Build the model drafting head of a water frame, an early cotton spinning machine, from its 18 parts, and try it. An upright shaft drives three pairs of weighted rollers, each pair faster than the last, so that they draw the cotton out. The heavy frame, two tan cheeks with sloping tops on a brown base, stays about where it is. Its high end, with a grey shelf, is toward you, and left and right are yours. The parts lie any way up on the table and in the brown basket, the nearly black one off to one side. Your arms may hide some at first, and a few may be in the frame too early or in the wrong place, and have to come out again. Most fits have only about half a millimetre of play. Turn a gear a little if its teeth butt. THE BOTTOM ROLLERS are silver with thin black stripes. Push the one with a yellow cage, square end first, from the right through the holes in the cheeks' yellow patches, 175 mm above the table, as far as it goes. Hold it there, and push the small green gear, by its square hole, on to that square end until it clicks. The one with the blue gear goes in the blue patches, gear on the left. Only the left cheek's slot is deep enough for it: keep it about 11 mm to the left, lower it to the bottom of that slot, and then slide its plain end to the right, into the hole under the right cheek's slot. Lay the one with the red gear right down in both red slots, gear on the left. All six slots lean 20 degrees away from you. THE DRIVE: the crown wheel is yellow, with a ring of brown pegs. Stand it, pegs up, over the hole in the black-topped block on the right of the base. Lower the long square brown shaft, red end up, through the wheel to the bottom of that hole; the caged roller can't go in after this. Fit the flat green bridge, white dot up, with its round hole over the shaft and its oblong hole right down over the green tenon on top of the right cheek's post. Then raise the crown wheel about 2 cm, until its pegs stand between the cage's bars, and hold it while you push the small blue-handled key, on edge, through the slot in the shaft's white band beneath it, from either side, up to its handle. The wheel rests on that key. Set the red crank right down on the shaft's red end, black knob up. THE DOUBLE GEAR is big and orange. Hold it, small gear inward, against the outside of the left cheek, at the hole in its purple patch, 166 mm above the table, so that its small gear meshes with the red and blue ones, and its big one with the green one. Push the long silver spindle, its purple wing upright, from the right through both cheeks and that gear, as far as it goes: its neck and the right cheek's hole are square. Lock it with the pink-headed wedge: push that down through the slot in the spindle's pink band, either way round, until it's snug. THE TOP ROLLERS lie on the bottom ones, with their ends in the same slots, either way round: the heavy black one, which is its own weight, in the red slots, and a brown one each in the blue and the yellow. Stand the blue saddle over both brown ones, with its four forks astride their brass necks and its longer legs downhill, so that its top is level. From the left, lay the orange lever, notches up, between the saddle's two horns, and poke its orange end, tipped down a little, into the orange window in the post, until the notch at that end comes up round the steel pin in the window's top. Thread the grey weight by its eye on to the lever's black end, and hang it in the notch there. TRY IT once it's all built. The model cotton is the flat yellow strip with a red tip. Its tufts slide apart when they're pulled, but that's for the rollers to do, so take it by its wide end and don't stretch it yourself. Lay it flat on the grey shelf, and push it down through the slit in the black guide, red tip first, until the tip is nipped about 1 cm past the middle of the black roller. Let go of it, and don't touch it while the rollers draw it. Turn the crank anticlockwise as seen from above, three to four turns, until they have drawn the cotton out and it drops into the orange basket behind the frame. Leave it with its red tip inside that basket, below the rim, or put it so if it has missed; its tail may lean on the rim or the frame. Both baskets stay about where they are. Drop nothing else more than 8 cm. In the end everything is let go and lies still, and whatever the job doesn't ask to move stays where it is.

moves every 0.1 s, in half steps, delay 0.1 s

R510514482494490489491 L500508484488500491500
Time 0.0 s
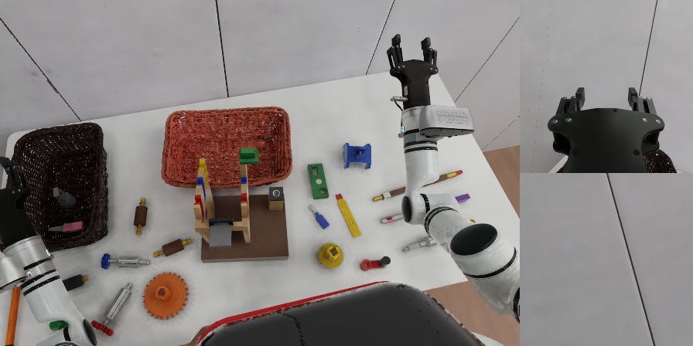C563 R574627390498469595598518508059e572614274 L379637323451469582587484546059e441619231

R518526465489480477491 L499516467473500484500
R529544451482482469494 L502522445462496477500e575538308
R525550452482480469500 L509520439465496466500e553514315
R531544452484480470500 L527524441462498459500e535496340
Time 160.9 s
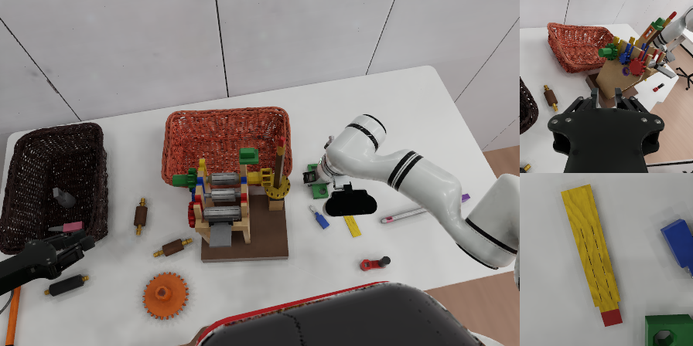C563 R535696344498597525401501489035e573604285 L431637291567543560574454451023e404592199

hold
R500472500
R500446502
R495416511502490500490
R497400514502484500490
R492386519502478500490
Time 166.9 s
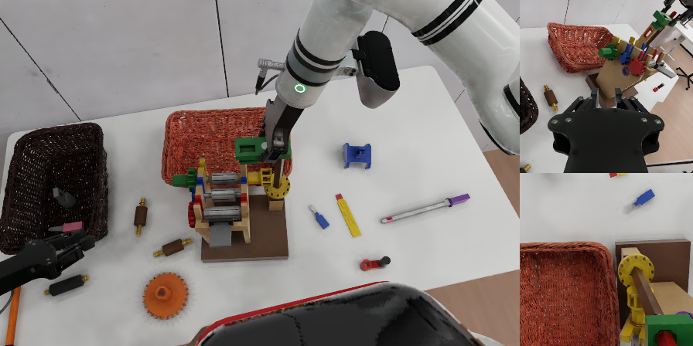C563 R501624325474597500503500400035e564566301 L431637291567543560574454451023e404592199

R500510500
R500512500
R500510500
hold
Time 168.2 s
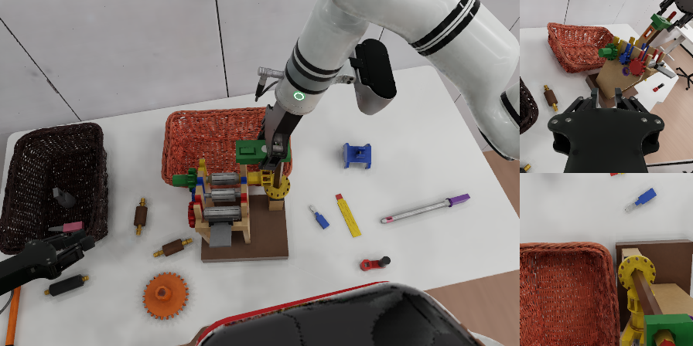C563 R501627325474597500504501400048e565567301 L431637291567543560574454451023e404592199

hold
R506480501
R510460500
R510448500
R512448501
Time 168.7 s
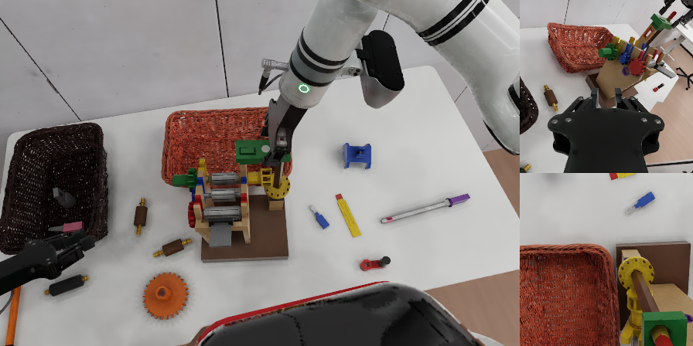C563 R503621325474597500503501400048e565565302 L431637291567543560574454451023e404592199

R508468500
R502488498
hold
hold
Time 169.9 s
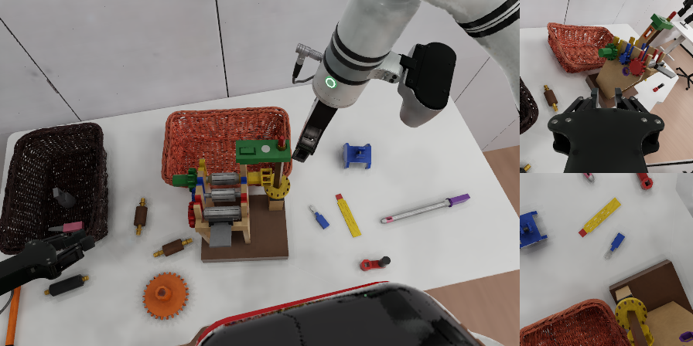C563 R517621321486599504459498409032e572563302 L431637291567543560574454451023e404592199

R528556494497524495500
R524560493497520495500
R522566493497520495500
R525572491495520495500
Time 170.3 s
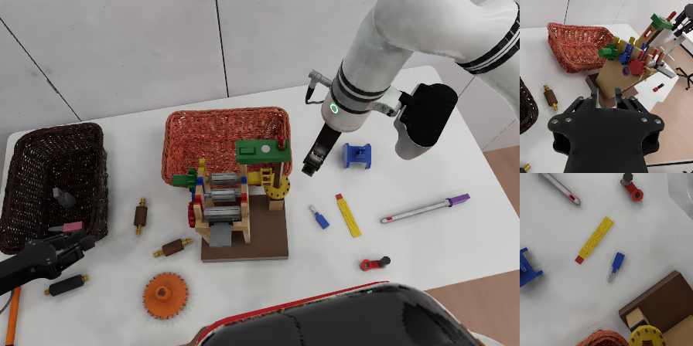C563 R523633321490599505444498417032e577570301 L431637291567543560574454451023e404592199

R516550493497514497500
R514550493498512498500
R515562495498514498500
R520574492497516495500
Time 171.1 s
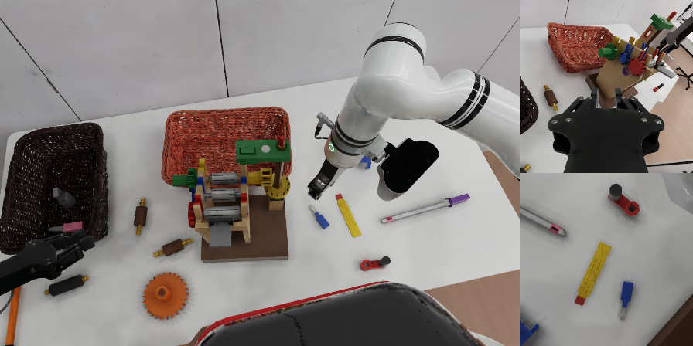C563 R530656319496600503428500430032e580583298 L431637291567543560574454451023e404592199

R511550496498510498500
R510552494498510498500
R511564494498512498500
R514572491497514497500
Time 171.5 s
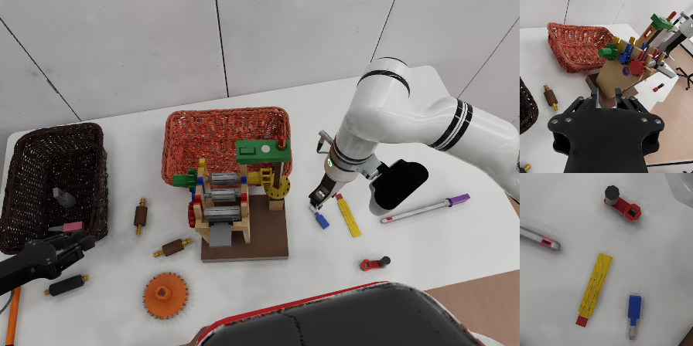C563 R532667319499600503423501437032e581589295 L431637291567543560574454451023e404592199

R508550493496510499500
R505542495498508500500
R505540497500506500500
R505538495498506498500
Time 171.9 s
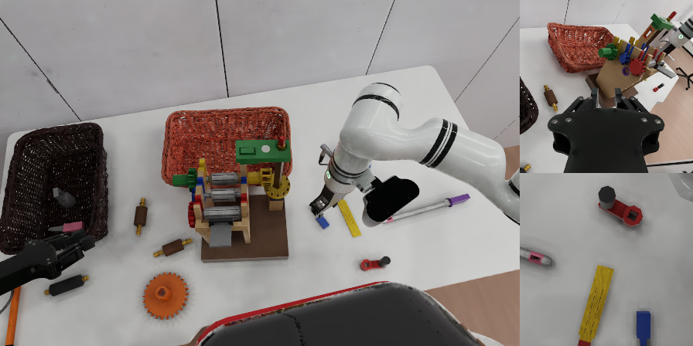C563 R534677318499600502419501442032e581593292 L431637291567543560574454451023e404592199

R505530497
R501524496500504500500
R501520496
R503518497
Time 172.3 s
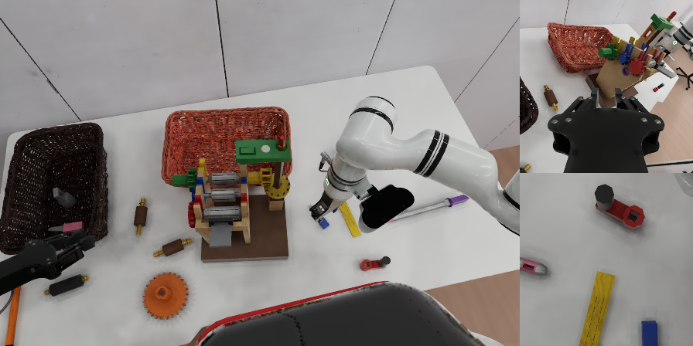C563 R535682318500600502417501444032e581596291 L431637291567543560574454451023e404592199

R502516498498502500500
R502516498
R500516498500502500500
R498512498
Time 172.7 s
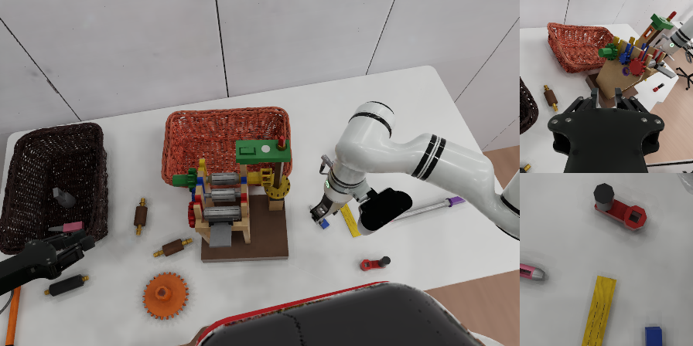C563 R535685318500600501417501445032e581597290 L431637291567543560574454451023e404592199

R500506498
hold
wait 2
R500518500
R500532500
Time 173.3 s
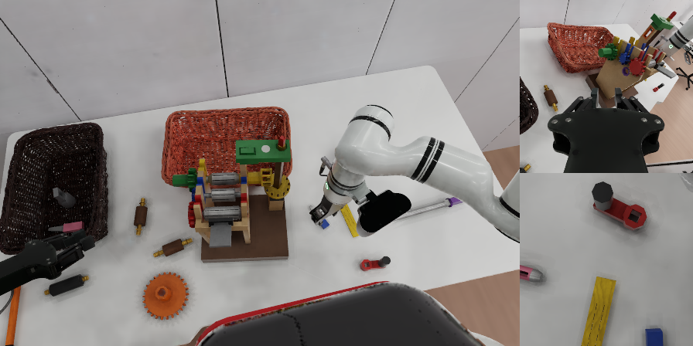C563 R536686318500600501416501445032e580598290 L431637291567543560574454451023e404592199

R500534498
R498526498
R500520500
R500518500
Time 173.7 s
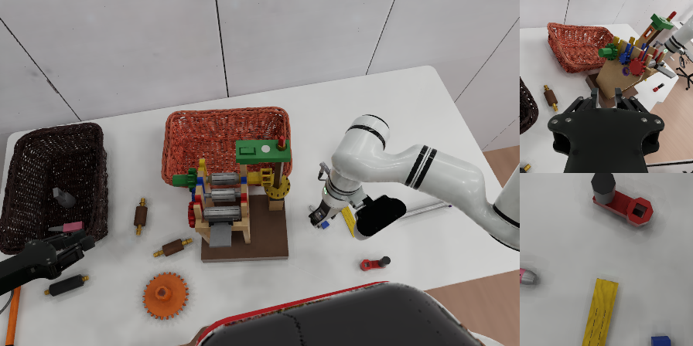C563 R536692318500600501416501445032e579600289 L431637291567543560574454451023e404592199

R500516500
R498516498
R498516498
R498514498
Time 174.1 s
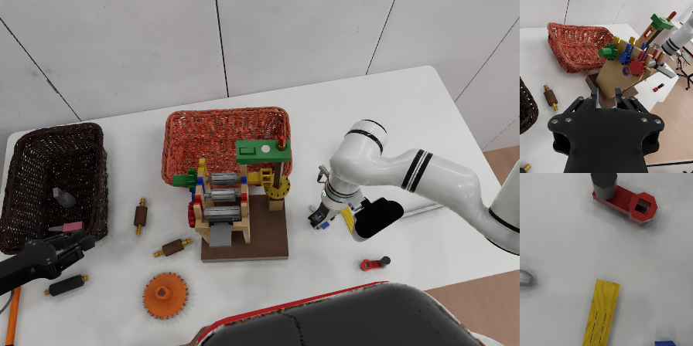C563 R536695318500600501416501445032e578601288 L431637291567543560574454451023e404592199

R498506498498498500467
R498502500498498500467
R498500500500500500479
R498500500500500502486
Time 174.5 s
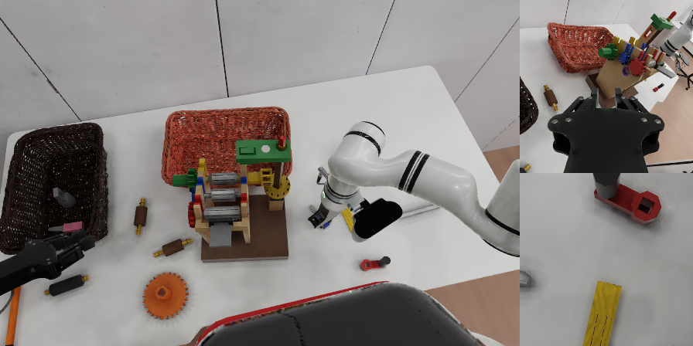C563 R536696318501600501417501445015e578601288 L431637291567543560574454451023e404592199

R498500500500500502485
R498498500500500500485
hold
hold
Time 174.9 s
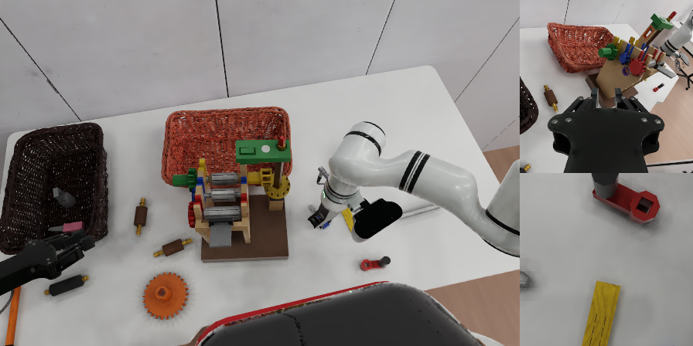C563 R536696318501600501417501445015e578601288 L431637291567543560574454451023e404592197

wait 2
R498474500 L521484509494488499500
R500446498 L543466518490474498500
R503430497503498505490 L546464516492474500500
R510428492505496507490 L534474512491478502500
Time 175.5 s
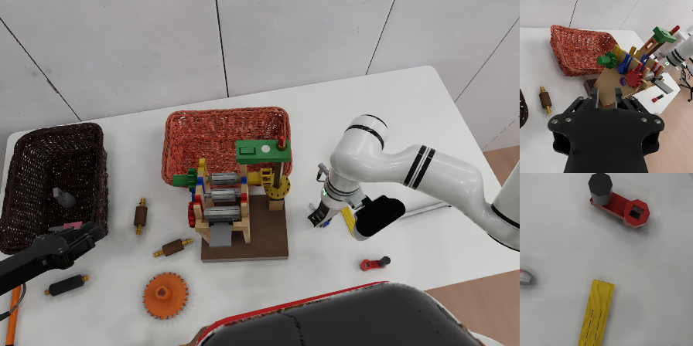C563 R535687317499600501417500444015e581599289 L438631295559545566579450464023e405589191

R513432488505496507490 L530478511491480502500
R509432488506496510490 L532476511494482501500
R501430486508494512490 L532476511494482501500
R501430484508492512490 L530476511491482502500
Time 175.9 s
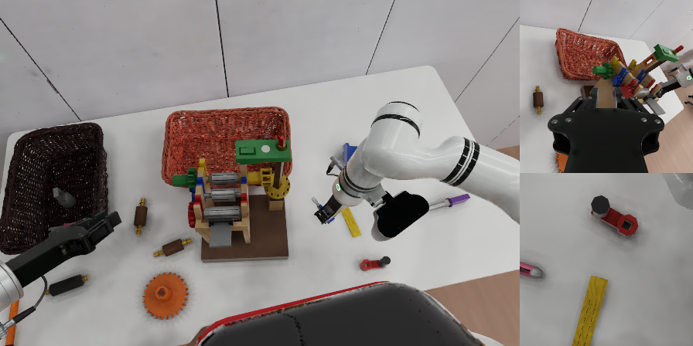C563 R535675314492600505420497441015e589596289 L443627297551549571582447478023e405584186

R504456491505494507490 L519486506495490503500
R500456492505494507490 L506496501e498494500
R490440488506494511490 Le504508499
R485430486509492514490
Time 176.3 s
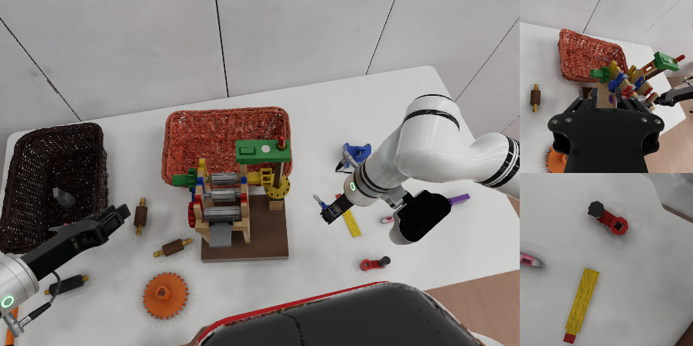C563 R534663311485599508423493436015e595593288 L447625298546551572583447485023e403579185

R494456490507494508490
R490458490507494508490
R478444487508492512490
R472434486509488516490
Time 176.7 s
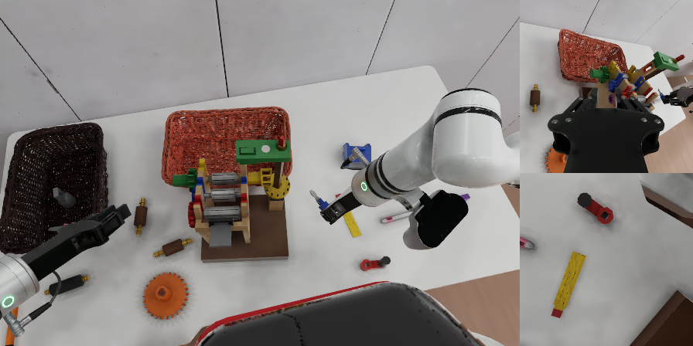C563 R529651308475596512428490431015e598590288 L447625298546551572583447485023e404579185

R483458492506492510490e504498499
R479462493506492510490e498502500
R464454486507490514490
R454444484510488519490
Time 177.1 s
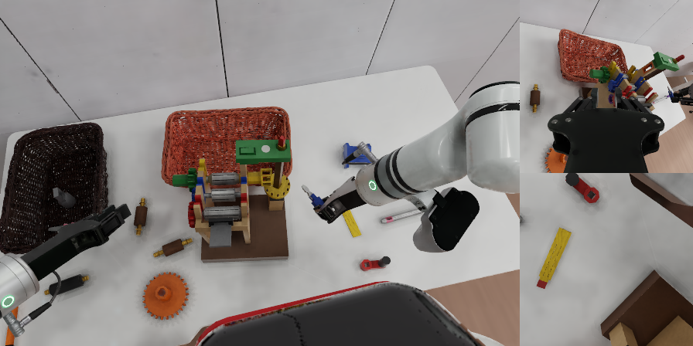C563 R524641306465593515434488426015e599589289 L447625298546551572583447484023e404579185

R471462492508492512490
R464468494508492512490
R448462495509490516490
R434456492510488521490
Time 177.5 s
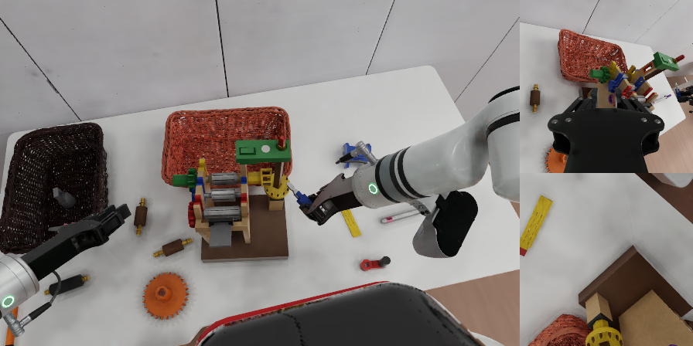C563 R516633304455588518441486421015e598589290 L447625298546551572583447484023e404579185

R458472495508492512490
R454480496508490512490
R439478497509488516490
R426476492508488518490
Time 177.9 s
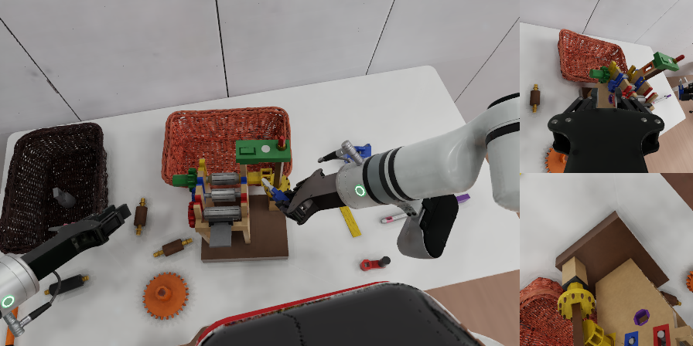C563 R505628303445581519448485416015e594590290 L447625298546551572583447484023e404579185

R452486494506494511490
R450492495506492511490
R438494494507490514490
R424494493508490518490
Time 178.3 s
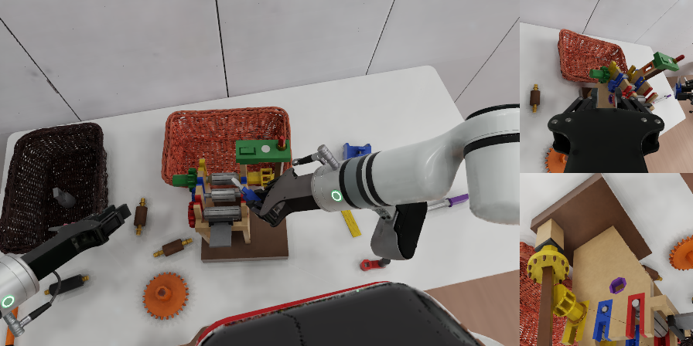C563 R493626302436575520455485412015e590594290 L447625298546551572583447484023e404579185

R450496495506492511490
R451502497504494511490
R438506501506492511490
R425506498507490516490
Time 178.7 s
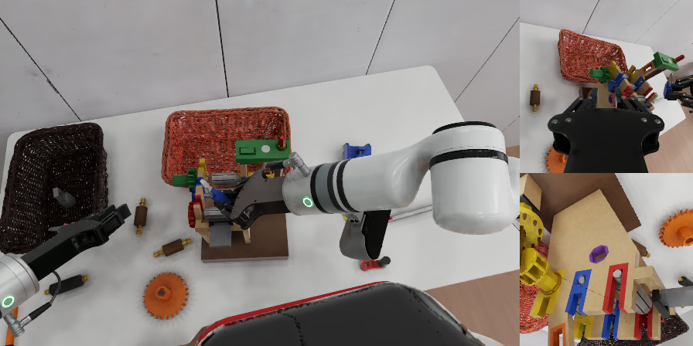C563 R482626302429568519462486408015e585598288 L447625298546551572583447484023e404579185

R449504499504494511490e475526484
R451510499502496509490
R438514501504494511490
R431516499505492513490
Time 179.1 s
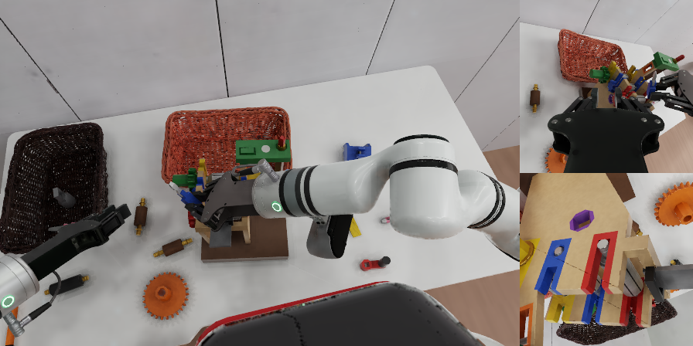C563 R470628302423561518468488406015e580603285 L447625298546551572583447484023e404579185

R453510500504494509490
R463512502503496507490
R464514504503498507490
R467516503501498506490
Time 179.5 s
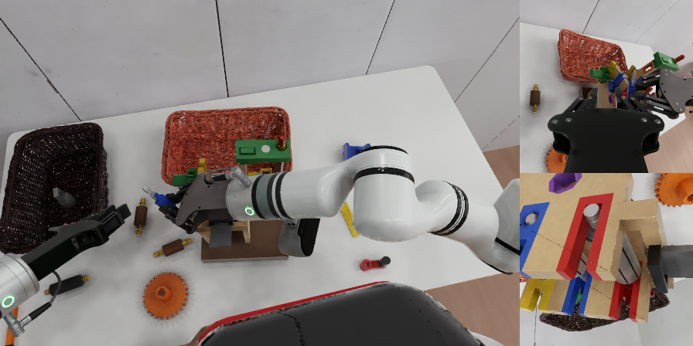C563 R461630302419556517472489405015e576606283 L447625298546551572583447484023e404579185

R473512500
R479510502500498502490e496492507
R482508500e499488512
R487506505502498502490
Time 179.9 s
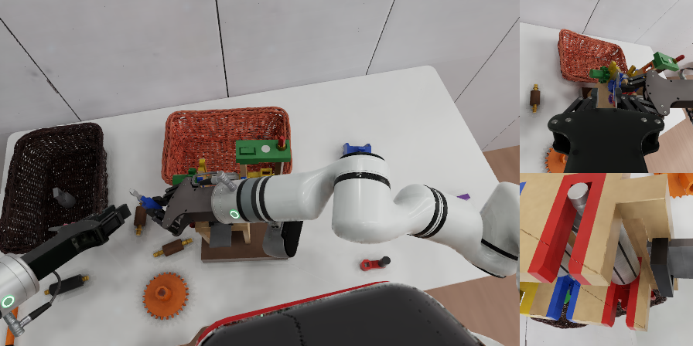C563 R456632302418555515474488404015e574607283 L447625298546551572583447484023e404579185

R489506506
R487508503502500502490
R486508499
R492506498e502490509
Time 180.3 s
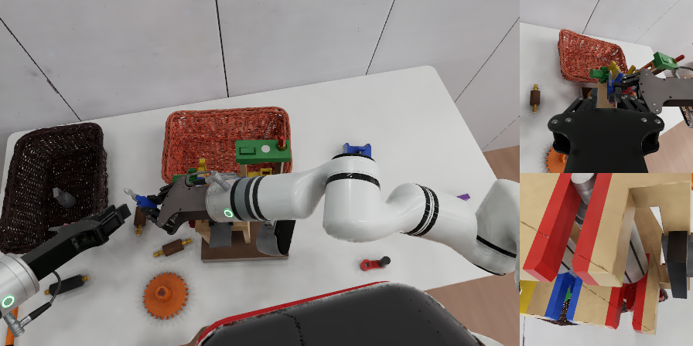C563 R453633303417553516475489404015e573606284 L447625298546551572583447484023e404579185

R498502502e506488511
R501498506
R501500504
R501500504
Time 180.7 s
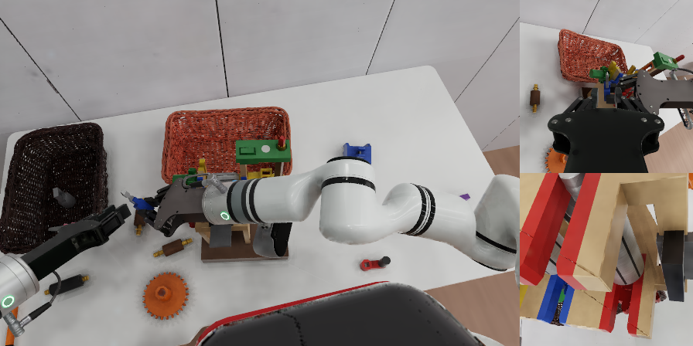C563 R453634302417553515475489404015e573605285 L447625298546551572583447484023e404579185

R501500504
hold
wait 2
L508506512
L512512521500500498500
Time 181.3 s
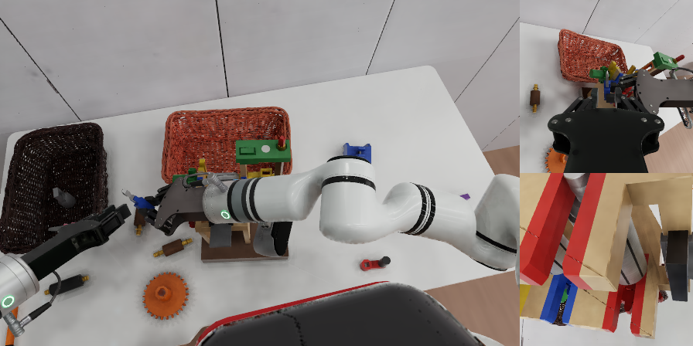C563 R453634303417553516475489404015e573605285 L447625299546551572583447485023e403580185

L515512524
L507506516
L508504512502500498500
L506506511
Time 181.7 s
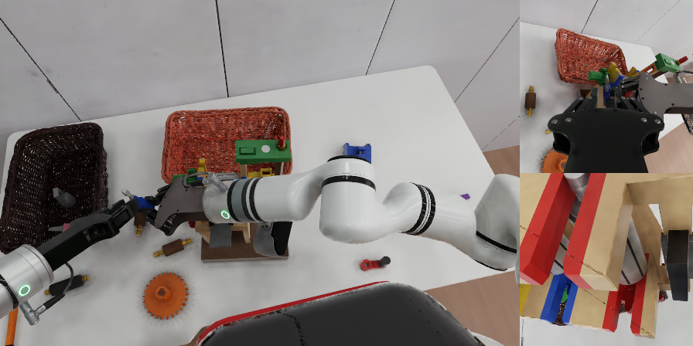C563 R453634303417553516475489404015e573605285 L449627302546550573583446485023e403582189

L510508512
L506504511
L506504511
L506506511
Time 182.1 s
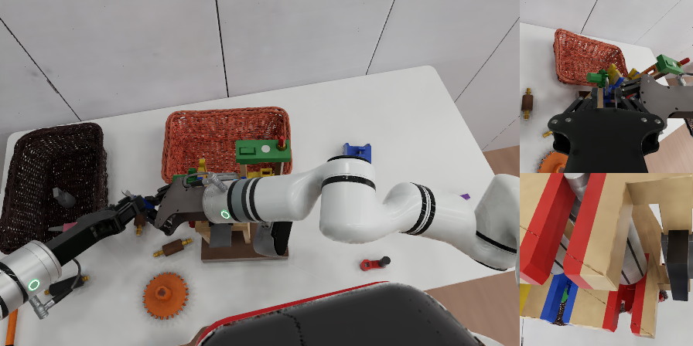C563 R453634303417553516475489404015e573605285 L450629304547550573583446485023e402583191

L506506511
L505502507500500498478
L501500504500500498478
L502500502500500500488
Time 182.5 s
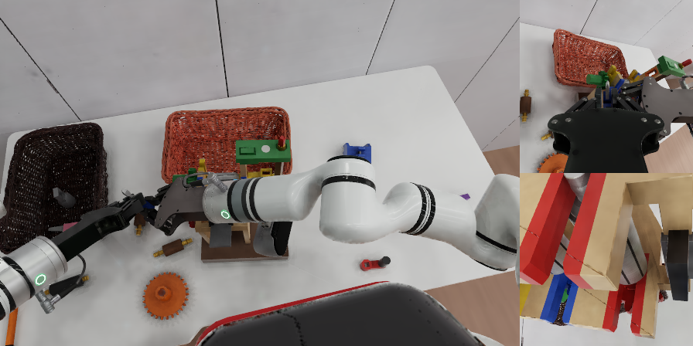C563 R453634303417553516475489404015e573605285 L451629305547550573582445484009e402584192

L500500502500500500492
L500500502500500500492
L500500500500500500492
hold
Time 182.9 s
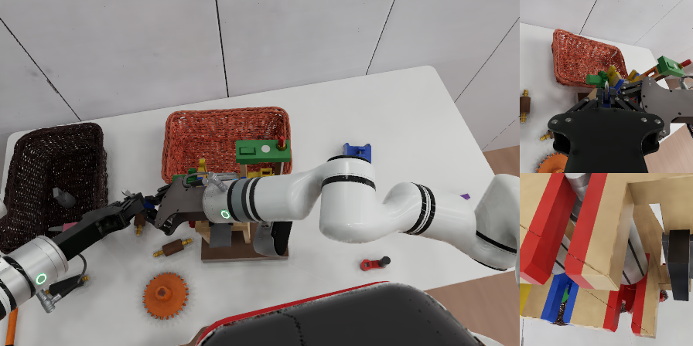C563 R453634303417553516475489404015e573605285 L451629306547550573582445484009e402584192

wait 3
R500500498500498500514
R500500498500498500512
R500502500500500500510
hold
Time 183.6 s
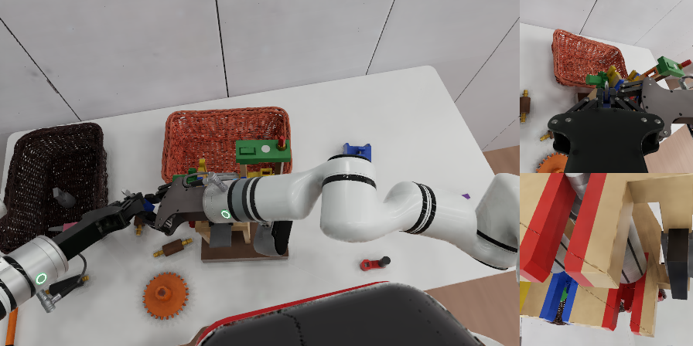C563 R453633303417553515475489404026e573605285 L451629306547550573582445485009e402584192

hold
hold
hold
R519488496
R539476492
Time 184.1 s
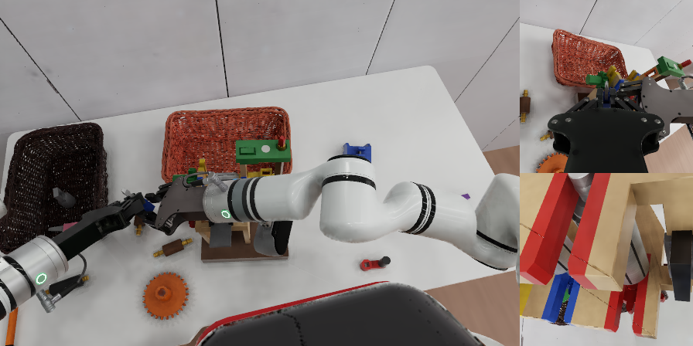C563 R454633302417553515476489404026e575605285 L451629306547550573582445485009e402584192

R548468494
R552470497
R552470495
R552470497
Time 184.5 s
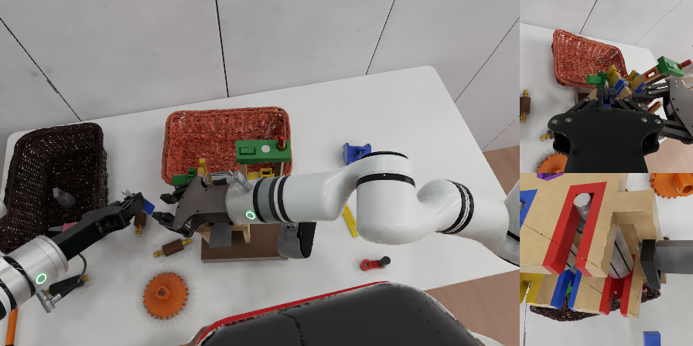C563 R462627300416553515476489404026e581603285 L451629306547550573582445485009e402584192

R533482501
R511496505
R502500502
hold
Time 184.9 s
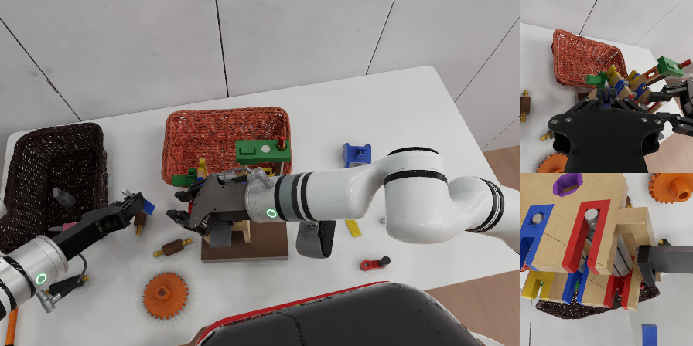C563 R468625300417553515475489404026e588602284 L451629306547550573582445485009e402586194

hold
R522496511518498502500 L510480521501508488492
R543492520534498501500 L520462539502516474492
R550496525539498500500 L532446548506520464492
R542496524539498500500 L540448540504520464492
R534496524539498500500 L544448532504520464492
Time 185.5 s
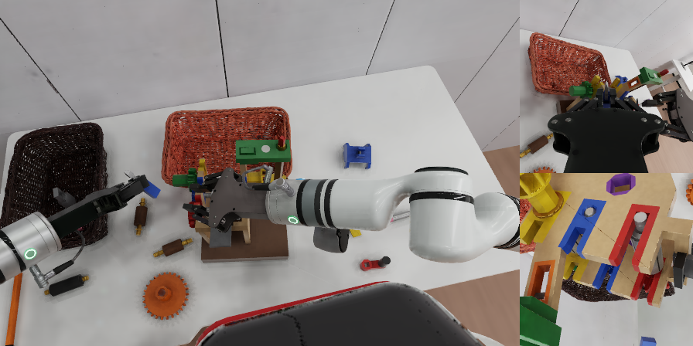C563 R475623304416547526478515404026e595603280 L456622312564538566567431474009e403591204

R528494521539498500500 L545450526504522464492
R524494520539498500500 L549452517504522464492
R520494519539496500500 L551452511504520464492
R519492516538496502500 L553456503503520466492
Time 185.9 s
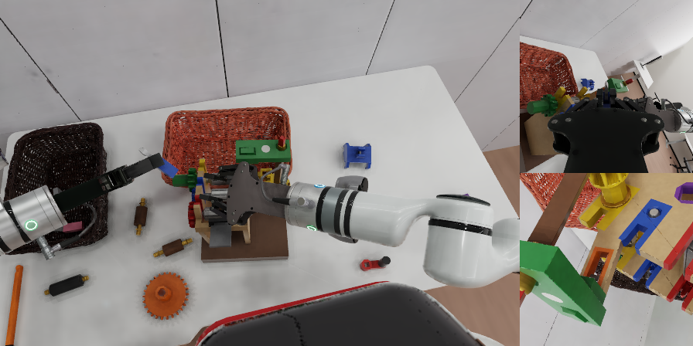C563 R480622308415538536481542411026e602606272 L464613316580519557545418464009e406598216

R519492515538498502500e523522444 L554460498503520466492
R520494511537498500500e518526438 L556462490506522464492
R517490508534498501500 L556468486503520466492
R509494504520500502500 L539480490501512478492
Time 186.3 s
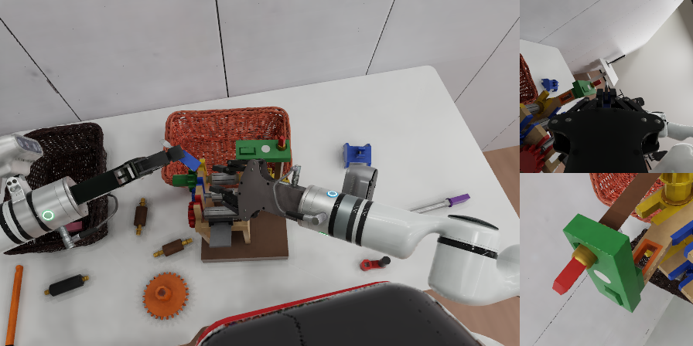C563 R483620310413527542483563424026e606609264 L473607314589501546523412458009e410602224

R509496504522498501500 L517490496502506492492
R509492506533496499500 L504496501
R513492507539496500500e506514452 L502496502
R511492506539496500500e503514451
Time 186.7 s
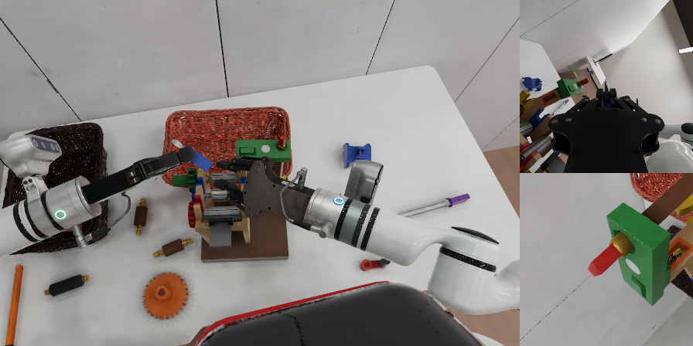C563 R485618311412516544487581443026e608610257 L476606313590495543515411457009e413604226

R511488506532498505500 L502496500
R509486504536498504500
R508490500539496500500
R506492499539496500500
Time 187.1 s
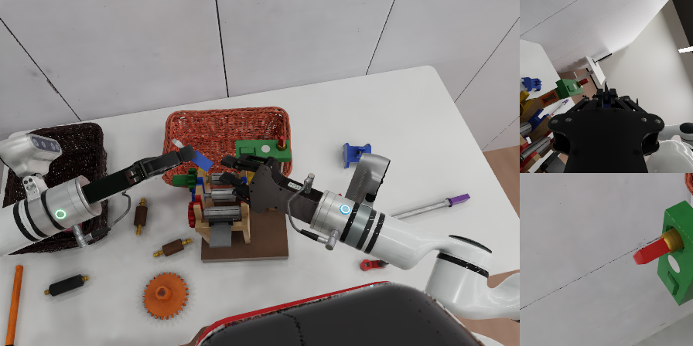C563 R487615312411503545486593466026e609612251 L477605313590495542515411457009e413604227

R505490497539496500500
R505492495539496500500
R504490493538496502500
R504490493538496502500e500496518
